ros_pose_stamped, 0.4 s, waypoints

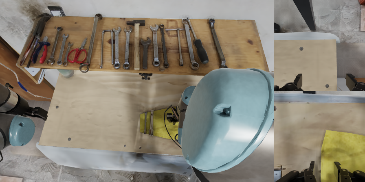R 423 -212 43, 0 0 -100, -2 100 0, 42. L 359 414 184, 0 0 -100, 0 100 0, 87. Camera 171 -71 893, 43 8 -90, 9 -100 -5
right_pose: {position: {x: 0.4228, y: -0.2119, z: 0.0429}, orientation: {x: 0.010, y: -1.000, z: 0.000, w: 0.002}}
right_gripper: {position: 0.0422}
left_pose: {position: {x: 0.3594, y: 0.4138, z: 0.1840}, orientation: {x: 0.002, y: -1.000, z: -0.002, w: 0.002}}
left_gripper: {position: 0.0869}

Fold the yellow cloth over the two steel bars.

right_pose: {position: {x: 0.4212, y: -0.2133, z: 0.0210}, orientation: {x: 0.010, y: -1.000, z: -0.002, w: 0.004}}
right_gripper: {position: 0.0419}
left_pose: {position: {x: 0.3592, y: 0.4143, z: 0.1840}, orientation: {x: 0.002, y: -1.000, z: -0.002, w: 0.002}}
left_gripper: {position: 0.0874}
